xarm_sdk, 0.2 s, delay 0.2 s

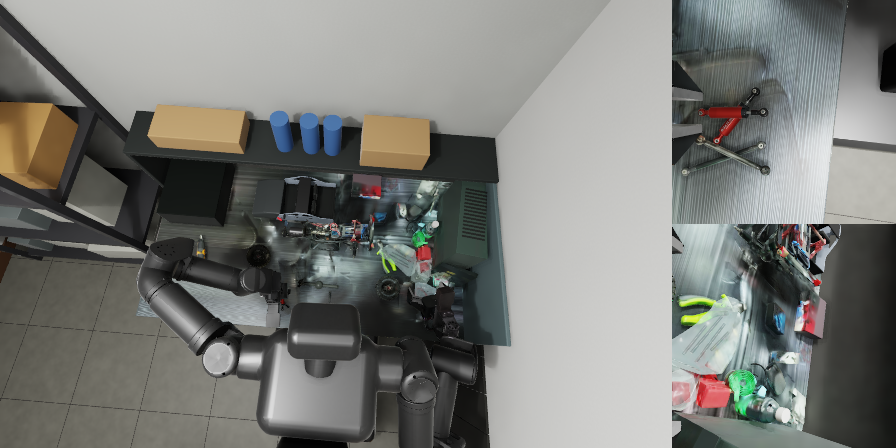R 257 -326 222, 79 23 -57, 26 -97 -3, 107. L 198 188 73, 0 0 -100, -9 100 0, 19. Camera 65 -19 1357, 32 1 -95, 8 -100 2
right.set_servo_cartesian([256.8, -325.8, 222.3, -176.8, -54.9, 12.2])
right.set_gripper_position(850)
left.set_servo_cartesian([198.0, 187.8, 72.7, 179.9, 0.2, -174.6])
left.set_gripper_position(150)

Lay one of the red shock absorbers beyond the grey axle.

left.set_servo_cartesian([207.9, 189.1, 51.8, 179.9, 0.1, -174.5])
left.set_gripper_position(152)
